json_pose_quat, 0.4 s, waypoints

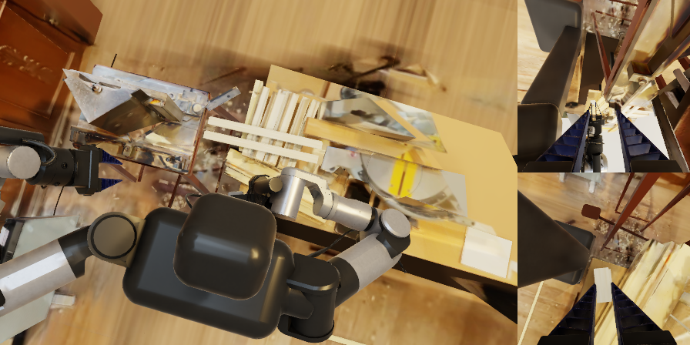R 161 -27 53, -16 40 -90, 93 35 -1, 23. L 132 316 238, 12 -46 -88, 97 26 0, 42. Camera 153 -55 1312, 7 2 -100, 27 -96 0
{"right": {"position": [0.161, -0.027, 0.053], "rotation": [0.183, -0.555, -0.802, -0.121], "gripper": 0.023}, "left": {"position": [0.132, 0.316, 0.238], "rotation": [0.192, 0.591, 0.769, -0.149], "gripper": 0.042}}

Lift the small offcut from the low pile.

{"right": {"position": [0.163, -0.028, 0.063], "rotation": [0.181, -0.554, -0.803, -0.123], "gripper": 0.000}, "left": {"gripper": 0.043}}
